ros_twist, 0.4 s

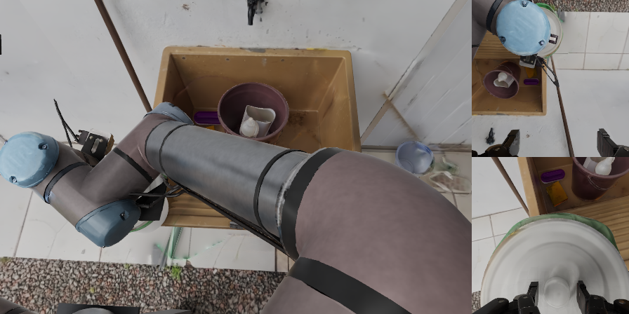R 318 301 492, 16 -4 -99, -25 -97 0, 47. L 370 364 896, 46 -1 -89, 0 100 -1, 87. Camera 107 17 1201, 39 4 -92, 5 -100 -2

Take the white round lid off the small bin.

right_twist: {linear: {x: 0.000, y: 0.000, z: 0.001}, angular: {x: 0.00, y: -0.02, z: 0.00}}
right_gripper: {position: 0.007}
left_twist: {linear: {x: 0.000, y: 0.000, z: 0.000}, angular: {x: 0.00, y: 0.00, z: 0.00}}
left_gripper: {position: 0.087}
